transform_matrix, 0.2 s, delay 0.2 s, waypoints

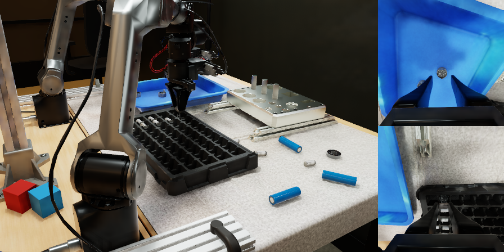R 298 70 60, 1 1 -100, 1 -100 -1, 23. L 411 271 47, 1 0 -100, 23 -97 0, 40. Camera -100 -707 375, 44 80 -40, 87 -48 0
right matrix: 1.000 0.012 0.014 0.298 0.012 -1.000 0.012 0.070 0.014 -0.012 -1.000 0.060; gripper: 0.023
left matrix: 0.972 0.233 0.014 0.411 0.233 -0.972 0.003 0.271 0.014 0.000 -1.000 0.047; gripper: 0.040

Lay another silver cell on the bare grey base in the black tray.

right matrix: 1.000 0.012 0.014 0.299 0.012 -1.000 0.014 0.070 0.015 -0.013 -1.000 0.060; gripper: 0.016
left matrix: 0.974 0.225 0.018 0.411 0.225 -0.974 0.010 0.271 0.020 -0.006 -1.000 0.047; gripper: 0.041
